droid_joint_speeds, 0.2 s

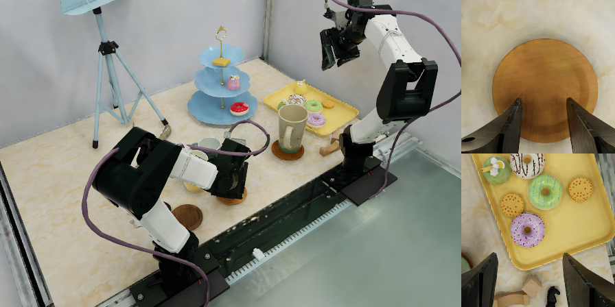R joints -31 54 66 -57 -12 -12, 228 -406 244, 68 -18 -71, -25 -97 0, 52. L joints -71 72 23 3 -17 -16, 137 50 28, 50 -53 -68, -74 -68 -1, 36. Camera -439 467 797, 61 -44 -66, -59 -81 0

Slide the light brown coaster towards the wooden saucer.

[0.00, 0.00, 0.00, 0.00, 0.00, 0.00, 0.42, 0.03, 0.59, 0.40, 0.18, 0.01, 0.05, 0.60]
